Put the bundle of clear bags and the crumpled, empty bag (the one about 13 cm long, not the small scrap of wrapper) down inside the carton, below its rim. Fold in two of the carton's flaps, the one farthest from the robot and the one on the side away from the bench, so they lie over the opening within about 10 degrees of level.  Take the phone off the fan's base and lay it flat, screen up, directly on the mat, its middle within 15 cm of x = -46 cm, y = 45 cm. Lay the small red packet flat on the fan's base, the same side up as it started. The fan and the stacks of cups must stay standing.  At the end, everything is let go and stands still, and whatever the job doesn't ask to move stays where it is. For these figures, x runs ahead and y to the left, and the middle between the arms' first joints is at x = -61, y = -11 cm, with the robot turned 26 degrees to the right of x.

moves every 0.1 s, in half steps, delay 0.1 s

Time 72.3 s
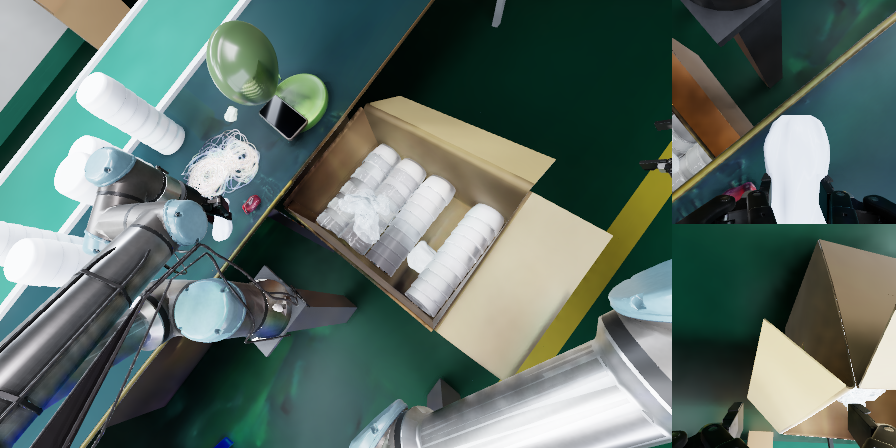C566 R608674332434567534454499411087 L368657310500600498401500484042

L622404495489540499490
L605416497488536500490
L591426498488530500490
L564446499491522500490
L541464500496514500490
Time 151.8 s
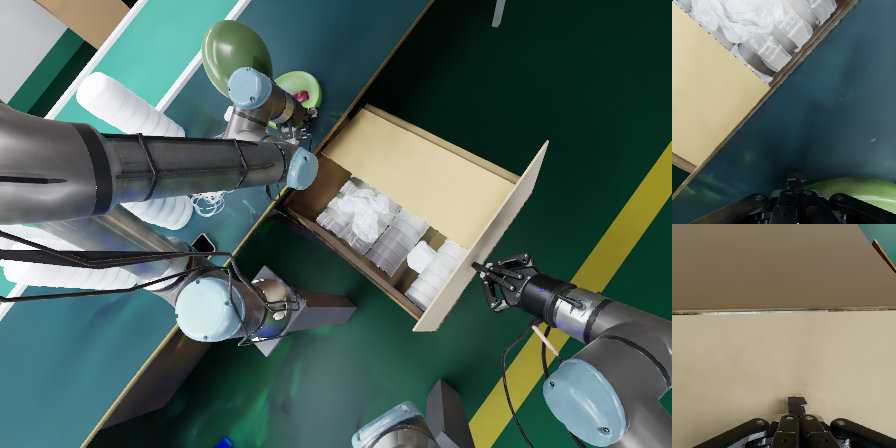C566 R522669273439564546440500420000 L423669382498593537400500496000

R462518527
R465518526497500496500
R465520526496500495500
R466522524496500495500
R466524524496500495500
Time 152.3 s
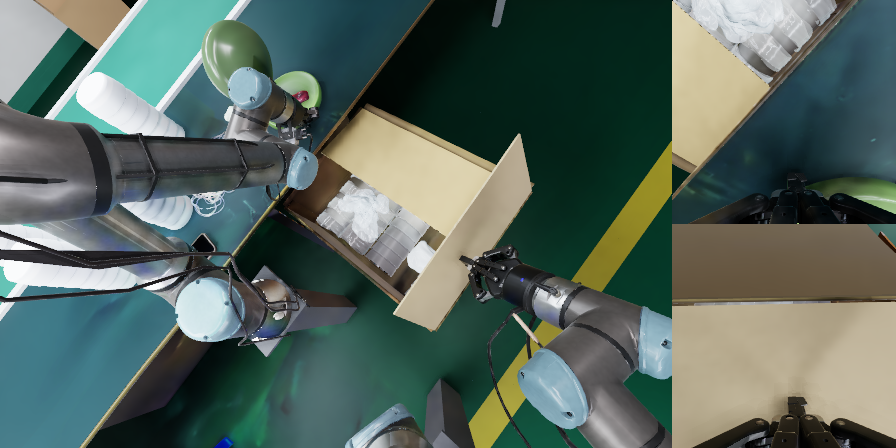C566 R517671277440566545440500420000 L423669382498593537400500496000

R466526524496500495500
R466528524496500495500
R468526524496500495500
R469528522495500493500
R472530521495500493500
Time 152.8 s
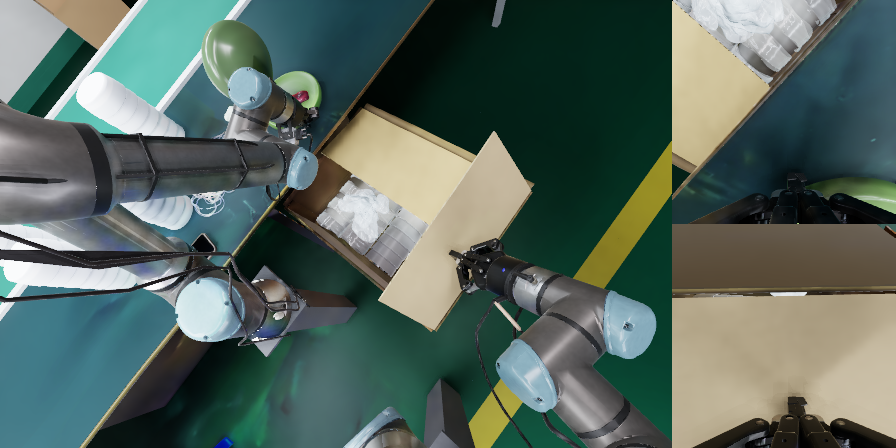C566 R513675281442568544440500420000 L423669382498593537400500496000

R472532521493500492500
R472534521493500492500
R474536522493500492500
R475534520493500492500
R478536520493500492500
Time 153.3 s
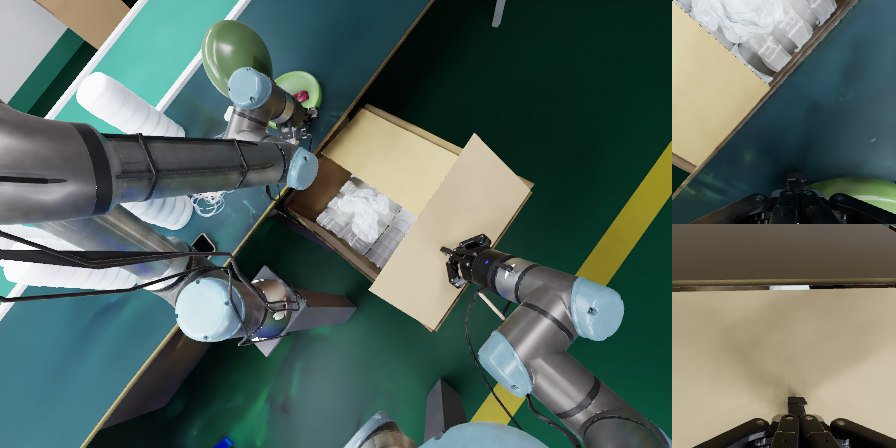C566 R508680284445572541440499420000 L423669382498593537400500496000

R479538518493500492500
R480540519494500490500
R481540517494500490500
R481542517494500490500
R482540515494500490500
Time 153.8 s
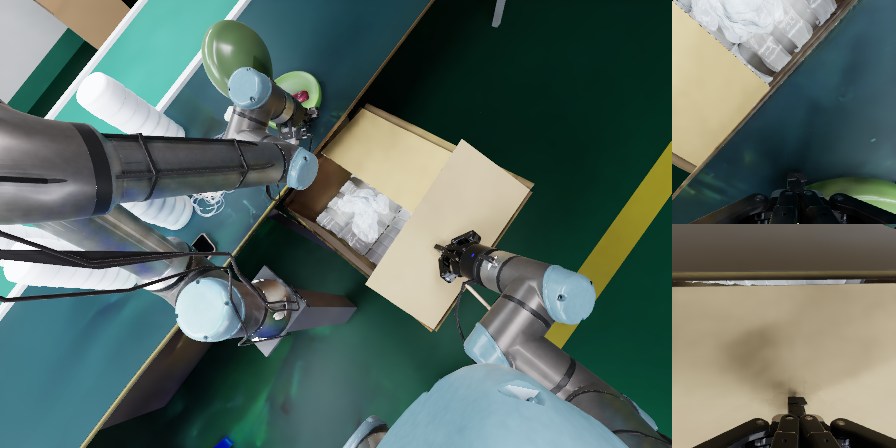C566 R505685287448576539440499420000 L423669382498593537400500496000

R485538515495500493500
R486538513
R491530509
R494522506
R496496503
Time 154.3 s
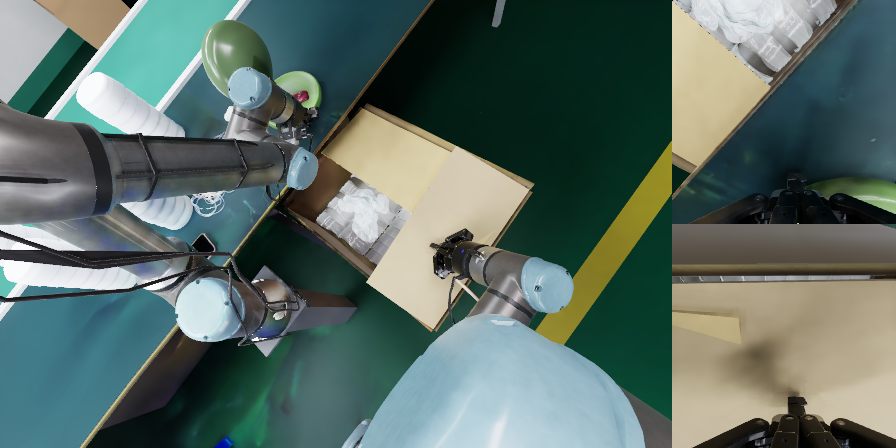C566 R503691289451579537440500420000 L423669382498593537400500496000

R500474500
R506440494500500500540
R512410491500500500540
R526382478500500500540
R540360470500500500540
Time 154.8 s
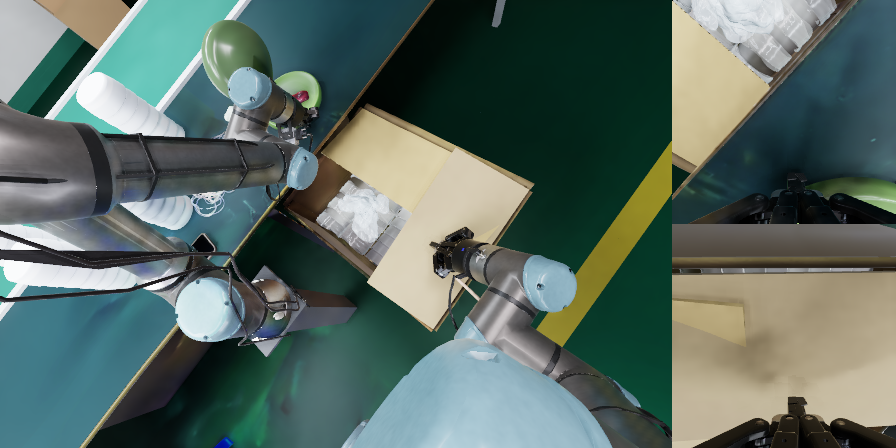C566 R503688289451579537440500420000 L423669382498593537400500496000

R549354461500500500540
R556354453500500500540
R555370455500500500540
R554386457502500501540
R538420469502500501540
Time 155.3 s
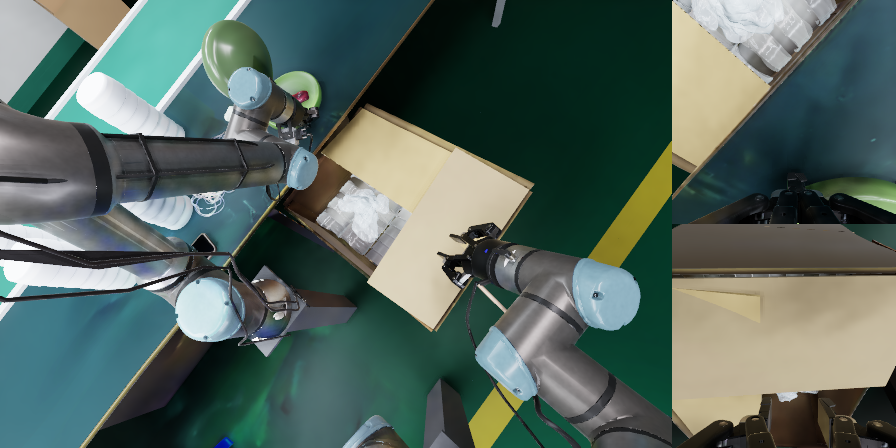C566 R510666284451579537440499420048 L423669382498593537400500496000

R525448480500500500534
R514472487501500498520
R507486495501500498510
R504492497501500498506
R503496499
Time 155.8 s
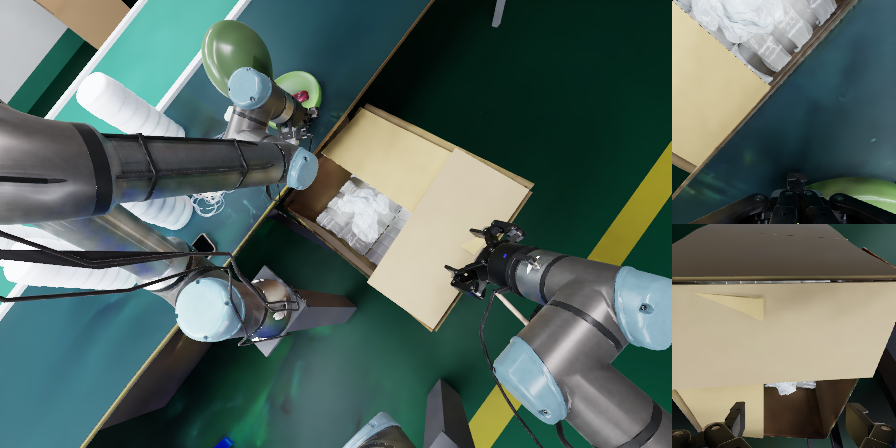C566 R514658280451579537440499420086 L423669382498593537400500496000

hold
hold
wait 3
L498490487
L498482474
L493478467504500500500
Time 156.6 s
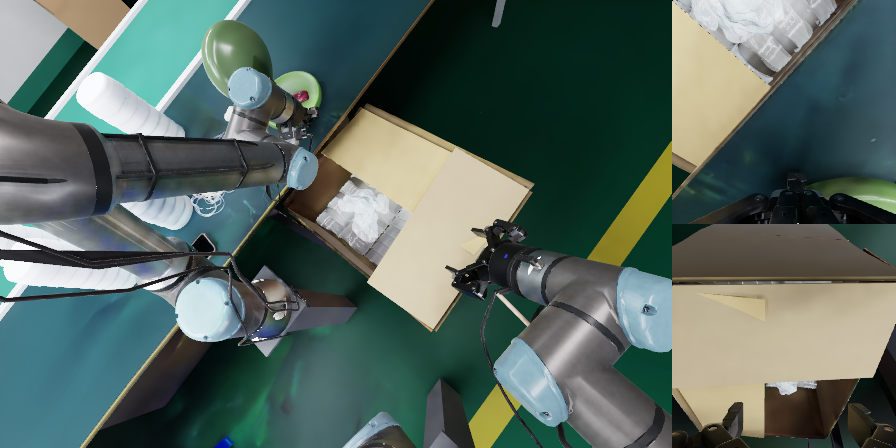C566 R514658280451579537440500420087 L422669381498593537400500496000

L487476461505502498500
L483476461507504499500
L480478466509504500500
L476478466511506501500
L473480467512506500500
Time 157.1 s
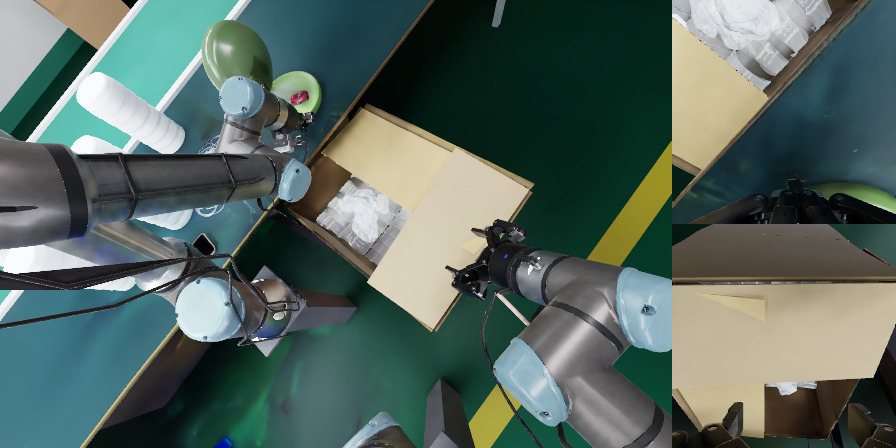C566 R514658280451579537440500420087 L420666376499592540400500497000

L470480467512508500500
L471480470512508500500
L468480471512508500500
L464480473513508501500
L462482474513508501500
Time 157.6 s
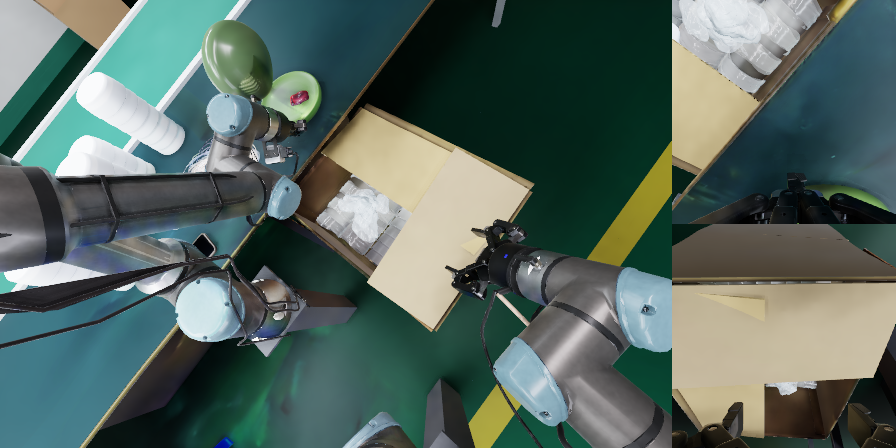C566 R514658280451579537440500420087 L417664372500590544400500501000

L463482477513508501500
L460484482512508500500
L458484488513510498500
L456486494513510498500
L456486496513510498500
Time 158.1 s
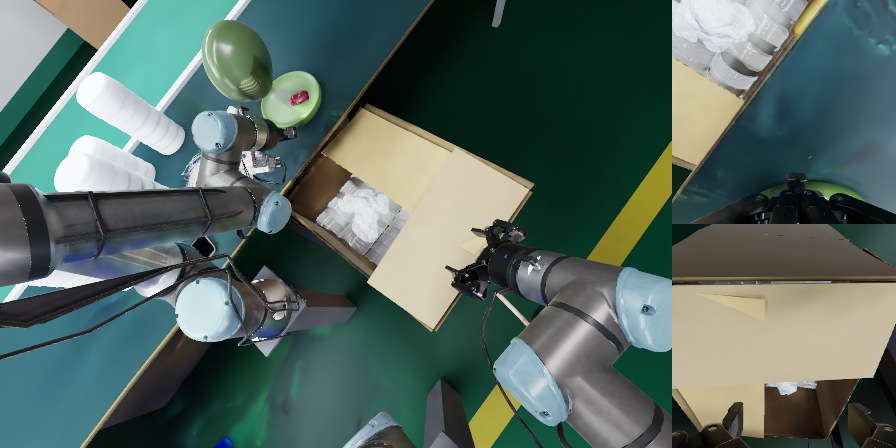C566 R514658280451579537440500420087 L411661369502587550400500505000

L456488501510512499500
L454490504510512499500
L454492509509512500500
L456494510509512500500
L455494514507512499500
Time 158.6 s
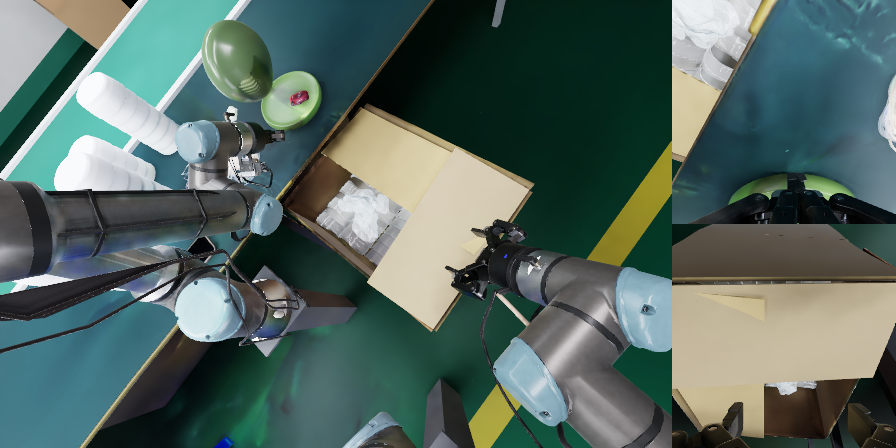C566 R514658280451579537440500420087 L404659369506583555401500511000

L456496517507512499500
L455496519507512499500
L459494521507510499500
L460494523507510499500
L460496523505510498500
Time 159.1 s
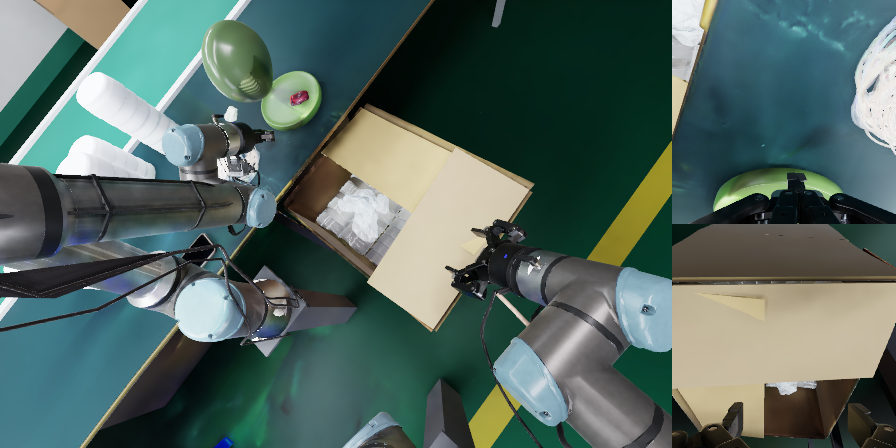C566 R514658280451579537440500420087 L398659371510581557402500517000

L459496525505510498500
L461496524505510498500
L462496527505510498500
L462496527505512498500
L461498529505512498500
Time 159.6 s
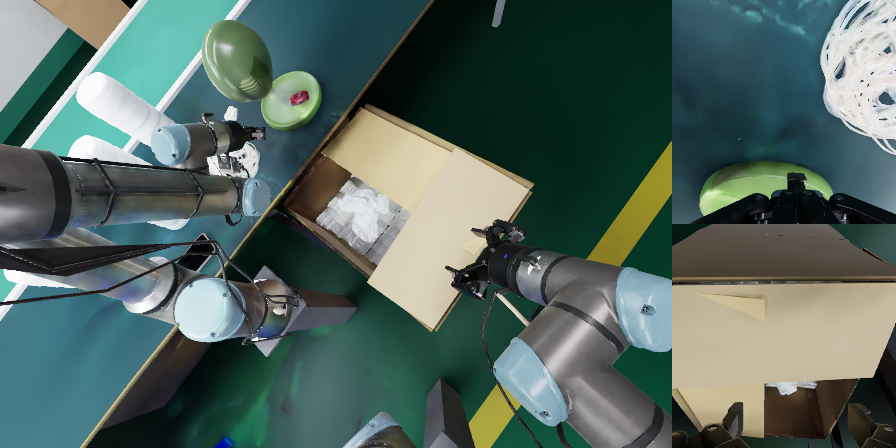C566 R514658280451579537440500420087 L392658375513580559402500522000

L464498528505510498500
L463498530505510498500
L463498530505510498500
L462498531504510500500
L463498530504510500500
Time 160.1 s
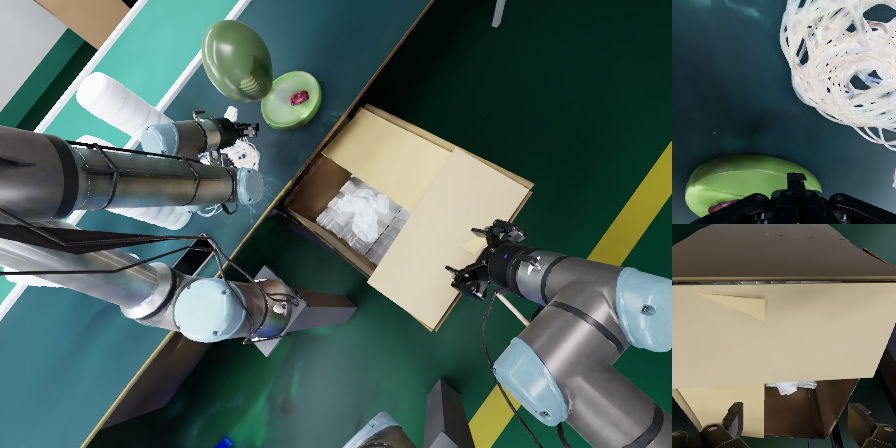C566 R514658280451579537440500420087 L386658379518578560404500528000

L465498531503510499500
L465500531503510499500
L465500531504510497500
L465500531504510497500
L465502531504510497500
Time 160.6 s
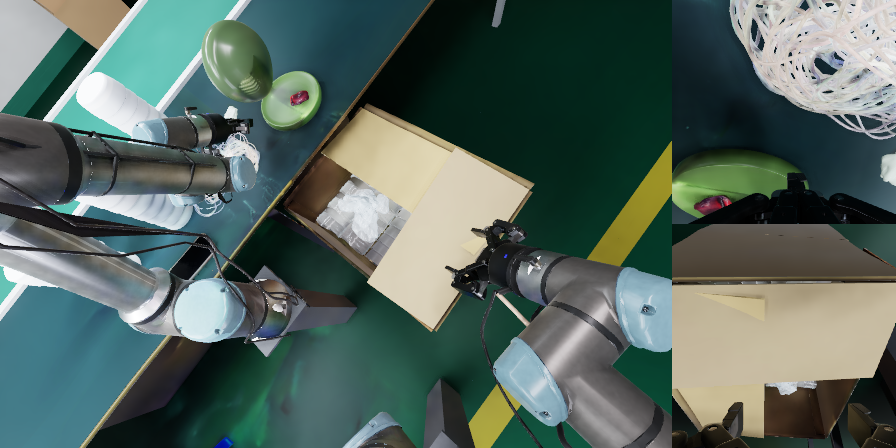C566 R514658280451579537440500420087 L382658384521577560405500533000

L466502532505510498500
L465502533505510498500
L468502533504510500500
L469502535503510499500
L471502536503510499500
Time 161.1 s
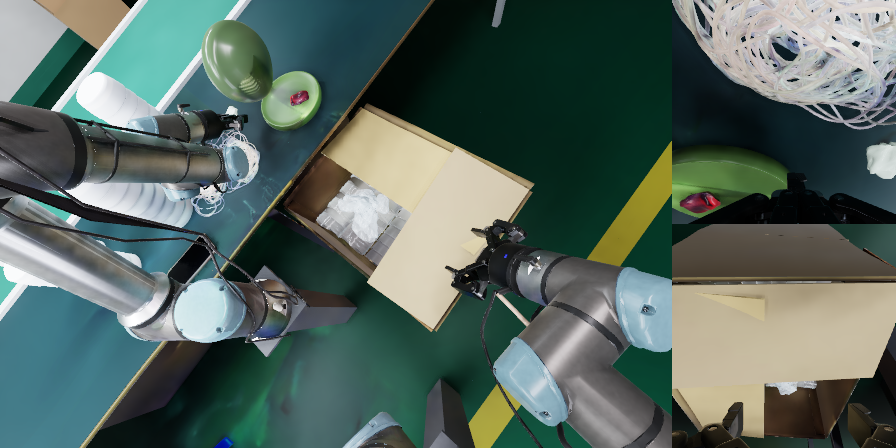C566 R514658280451579537440500420087 L376658389525575561407500538000

L472504537504510497500
L475504536504508497500
L479506538504508497500
L484508541503506499500
L486508545503506499500
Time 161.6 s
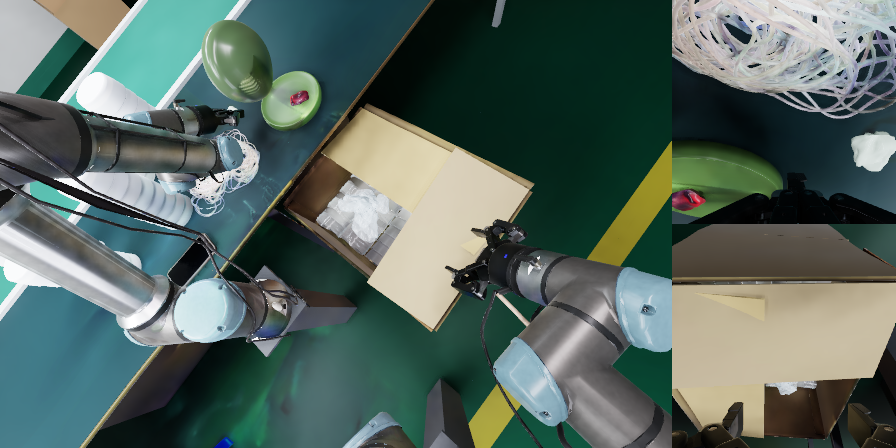C566 R514658280451579537440500420087 L373659394528574561409500542000

L488508542503506499500
L494510543
L499512543
L502514545503504499500
L504516541
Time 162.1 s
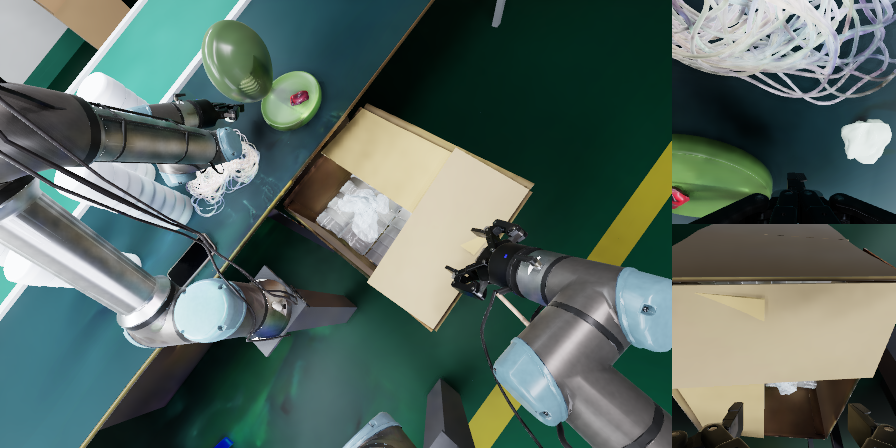C566 R514658280451579537440500420087 L371660401531573561411500545000

L510518540
L515518538
L521520539
L521518537503502499500
L524520534
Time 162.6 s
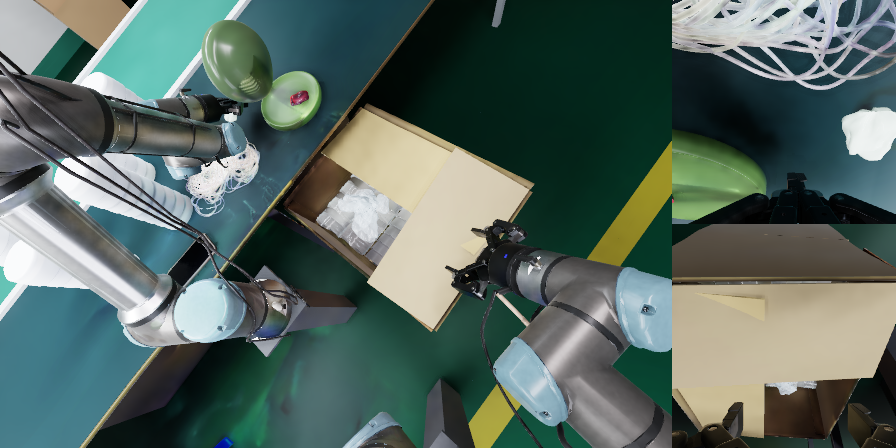C566 R514658280451579537440500420087 L372663407532573561411500546000

L527520533
L531522531
L530520528
L530520528
L527520526
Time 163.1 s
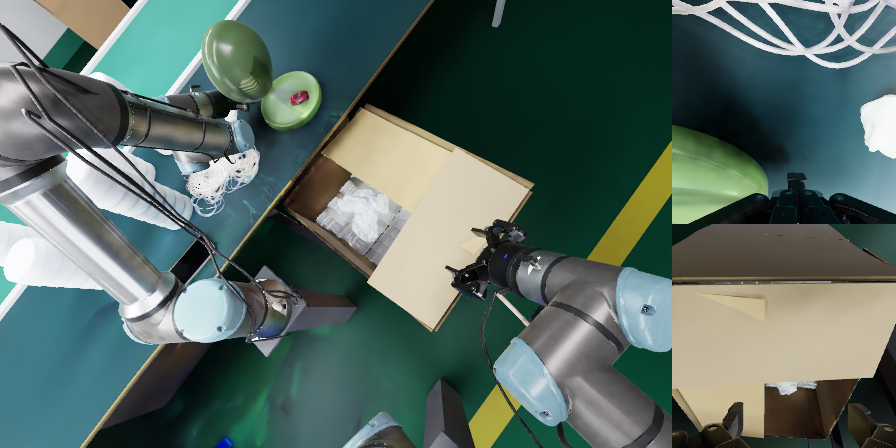C566 R514658280451579537440500420087 L376666411532572562411500546000

L526518524
L523514515
L522508505
L522504498
L520502493
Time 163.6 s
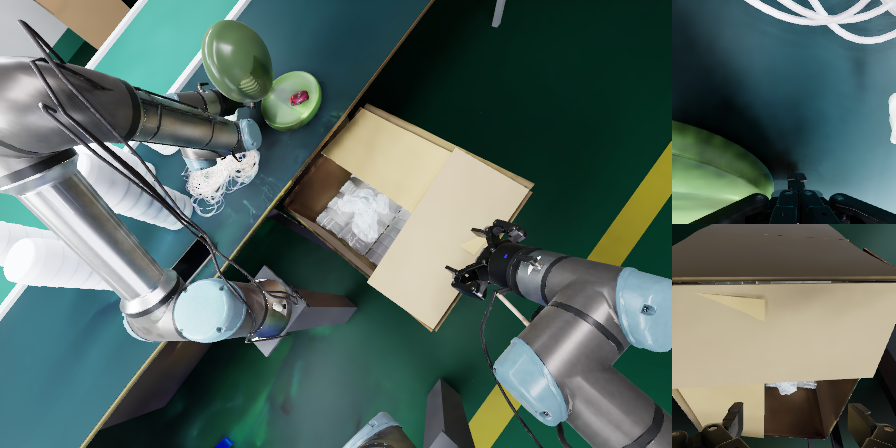C566 R514658280451579537440500420087 L380668415532572562411500546000

L520502488
L520500488
L515498490
L517498491
L518498489
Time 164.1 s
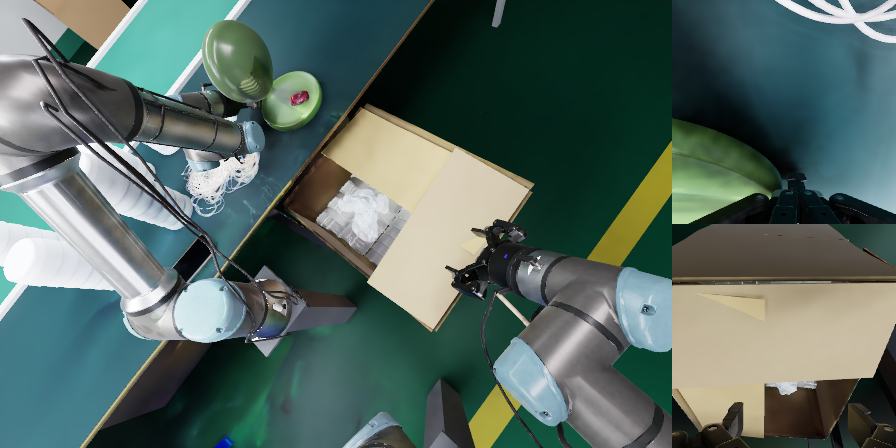C566 R514658280451579537440500420087 L382669414532572562411500546000

L517500491
L518500489
L517500491
L517498491
L515498490
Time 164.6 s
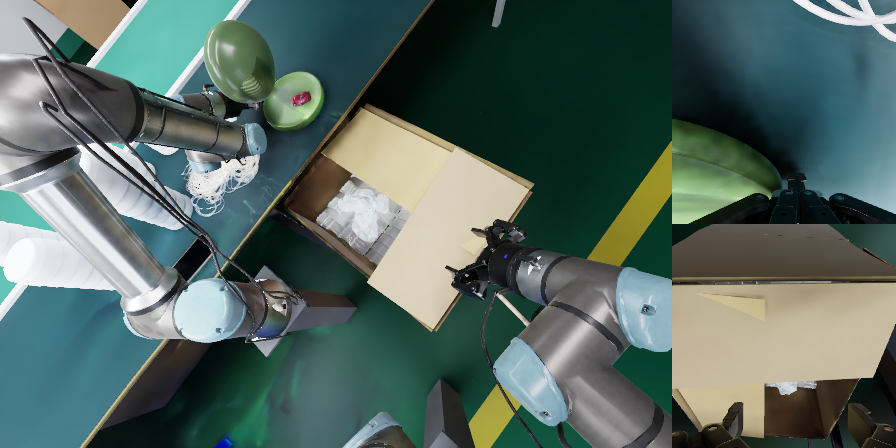C566 R514658280451579537440500420087 L384669413532572562411500546000

L514498492
L514500492
L513500493
L514500492
L514500492
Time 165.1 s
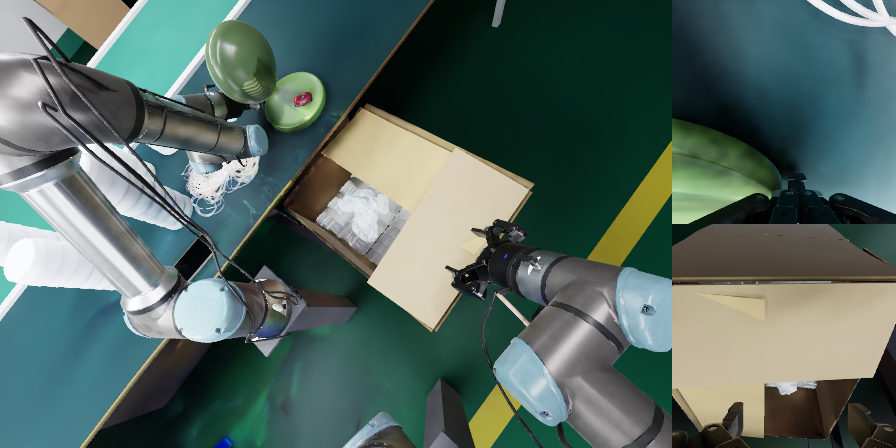C566 R514658280451579537440500420087 L385668412532572562411499546000

L511500492
L511500492
L511500492
L514502492
L514502492
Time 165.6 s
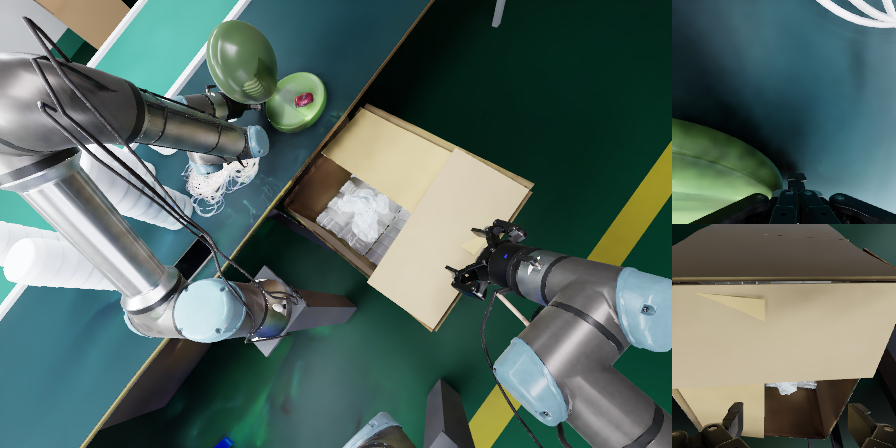C566 R514658280451579537440500420087 L386668411532572562411499546000

L514502492
L513502493
L510500494
L510500494
L507500495
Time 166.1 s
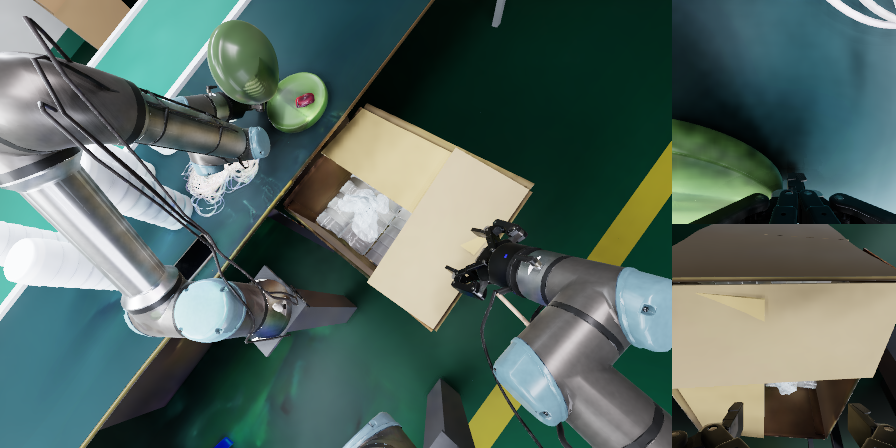C566 R514658280451579537440500420087 L387668411532572562411499546000

L507500495
L506500497
L506500497
L506500497
L506500497
L498500499
L490498501
L476488494
L463478484
L447458473497500501500
L438440463
L429420447494500503500
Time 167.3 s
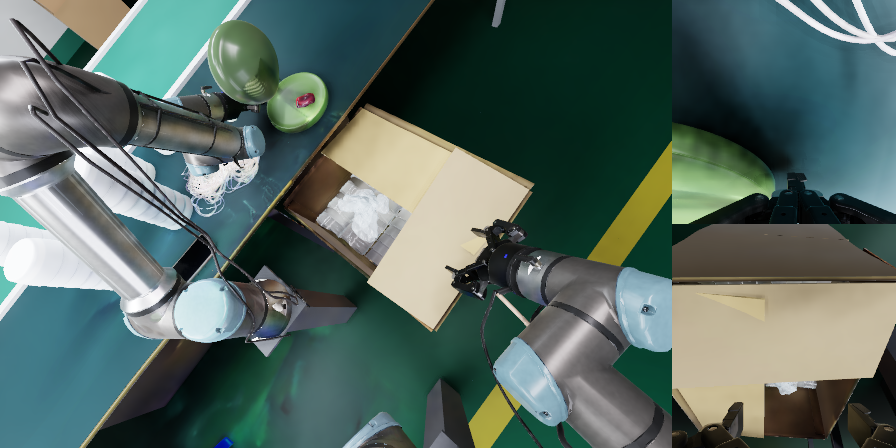C566 R514658280451579537440500420087 L383666409532572561411500546000

L422404438494500503500
L422390431491500504500
L421382428490500506500
L429384431490500506540
L435386432490500506540
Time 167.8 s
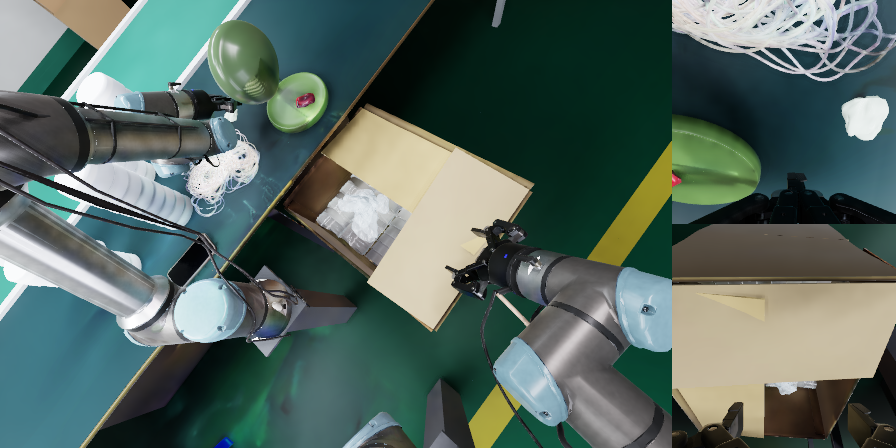C566 R514658280451579537440500420087 L372652401531575558411500546000

L446400440491500504540
L455412450493500505540
L468436466494500503540
L480458478496500503540
L489476487499500502540
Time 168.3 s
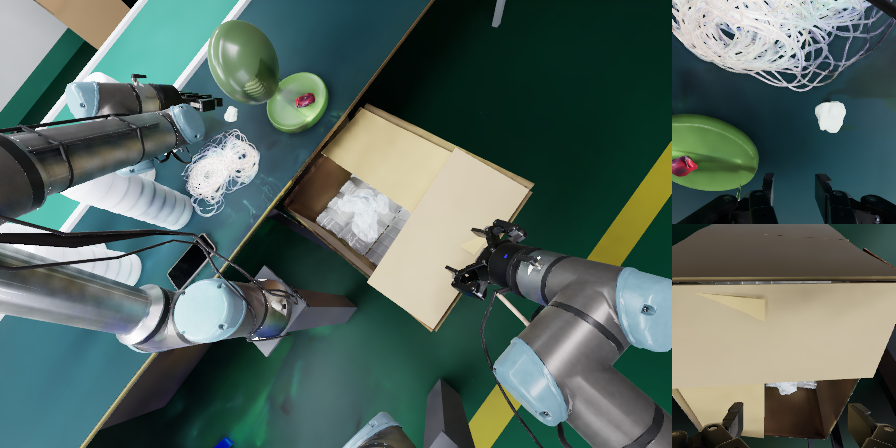C566 R514658280451579537440500420087 L364639393529579555411500546040

L494486494500500500540
L495492497500500500540
L497494498500500500531
L498496499500500500516
L500498500500500500508
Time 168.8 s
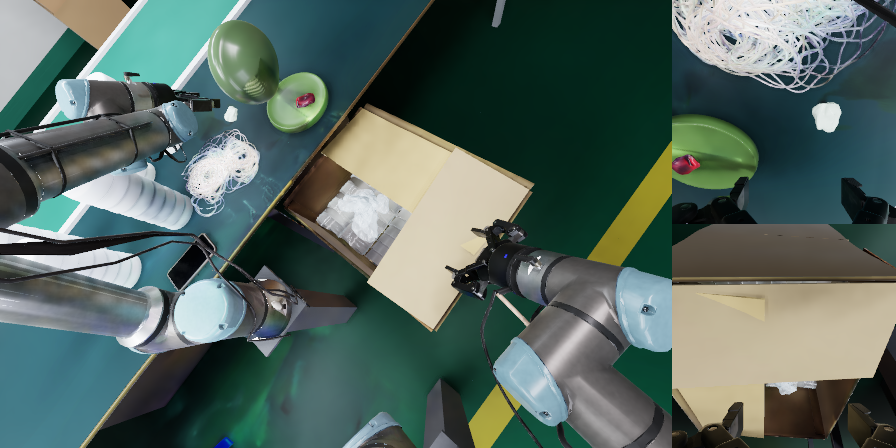C566 R514658280451579537440500420087 L363636391529579554411500546081

L500498500500500500505
hold
hold
hold
hold
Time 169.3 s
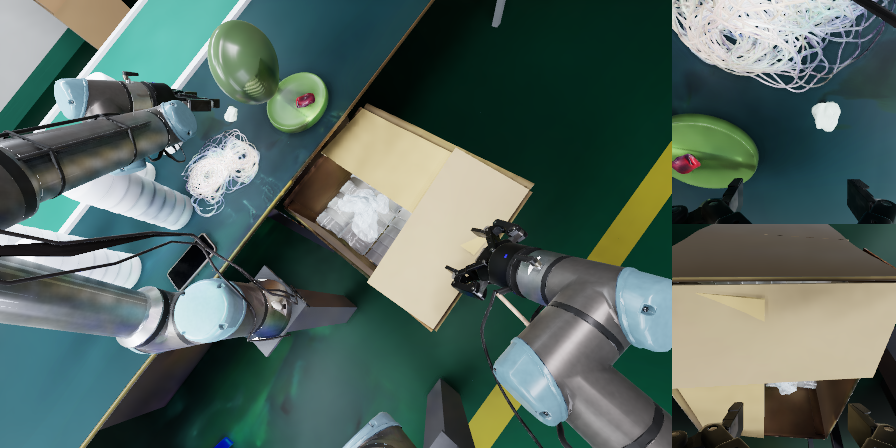C566 R514658280451579537440500420087 L363636391529579554411500546088

hold
hold
hold
hold
hold
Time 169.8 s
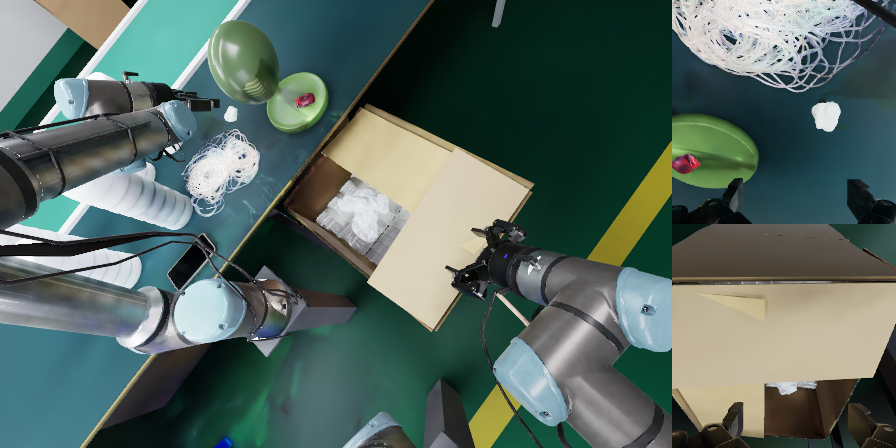C566 R514658280451579537440500420087 L363636391529579554411500546088

hold
hold
hold
hold
hold
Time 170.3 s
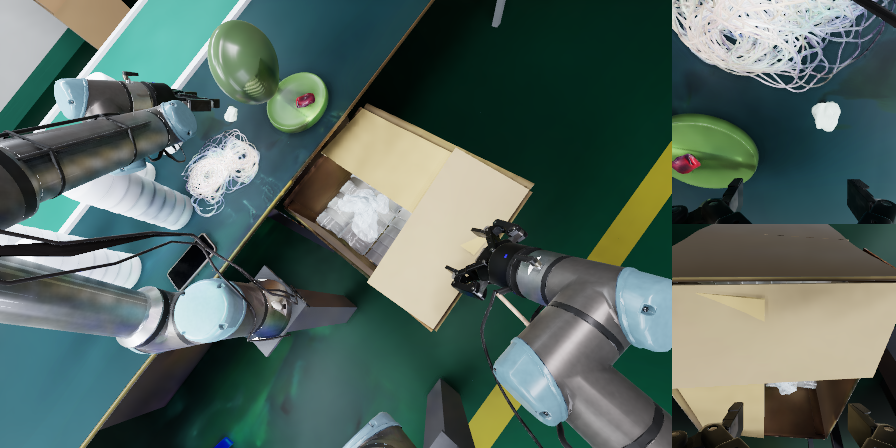C566 R514658280451579537440500420087 L363636391529579554411500546088

done
